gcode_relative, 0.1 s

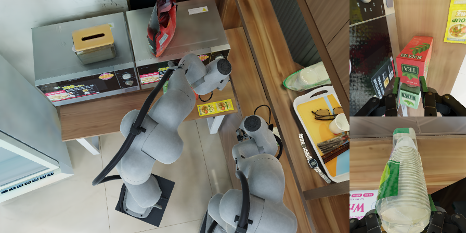R 423 -268 168, 23 -36 -90, 84 53 0, 64. L 576 142 214, 18 32 -93, -80 -51 -33, 32. Camera -111 11 1589, 32 12 -94, 35 -94 0

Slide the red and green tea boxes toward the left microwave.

T1 G91 G1 X0.0 Y0.0 Z0.0 A0.0 B0.0 C0.0 S23.4
T2 G91 G1 X6.1 Y-8.4 Z-10.8 A0.3 B0.0 C0.1 S32.0
